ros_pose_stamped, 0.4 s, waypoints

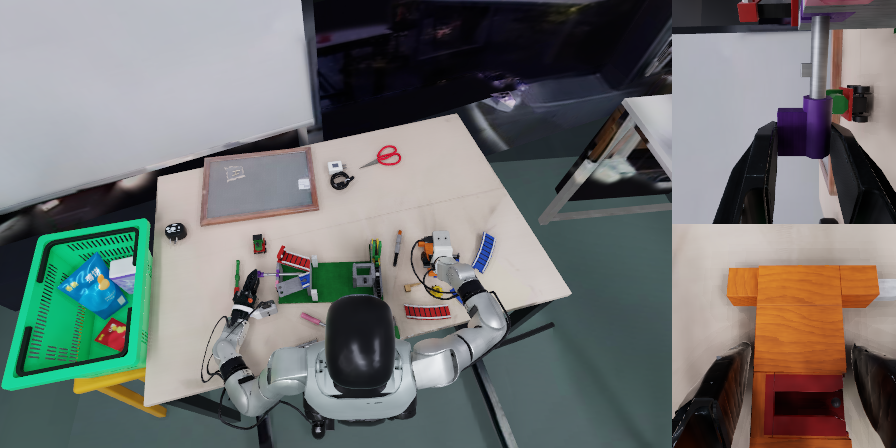R 373 -241 13, 64 1 -77, 1 -100 0, 60. L 288 278 79, 97 -25 0, 1 1 -100, 27. Camera -153 31 1095, 51 2 -86, -1 -100 -2
right_pose: {position: {x: 0.3731, y: -0.2414, z: 0.0128}, orientation: {x: -0.941, y: -0.003, z: -0.339, w: 0.002}}
right_gripper: {position: 0.0595}
left_pose: {position: {x: 0.2882, y: 0.2781, z: 0.0792}, orientation: {x: -0.431, y: 0.559, z: -0.557, w: 0.438}}
left_gripper: {position: 0.0269}

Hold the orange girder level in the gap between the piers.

right_pose: {position: {x: 0.3751, y: -0.2401, z: 0.0126}, orientation: {x: -0.940, y: -0.004, z: -0.340, w: 0.002}}
right_gripper: {position: 0.0200}
left_pose: {position: {x: 0.2882, y: 0.2782, z: 0.0793}, orientation: {x: -0.434, y: 0.560, z: -0.555, w: 0.436}}
left_gripper: {position: 0.0000}
